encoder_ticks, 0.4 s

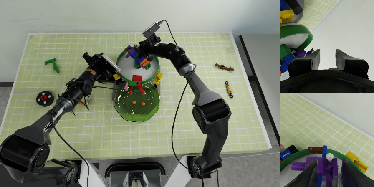R joints 20 116 -103 39 32 -49, 524 -32 237, 60 57 -56, 69 -72 1, 30. L joints -20 92 -61 -22 -6 57, 459 127 237, 88 -28 -40, 47 68 56, 29. Camera -3 1 868, 41 -4 -91, -4 -100 3
2271,3362,880,2494,2413,1495,30,1821,3095,1357,1800,1983,2697,29

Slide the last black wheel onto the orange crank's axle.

2266,3341,899,2507,2418,1478,31,1898,3007,1422,1832,2017,2601,29
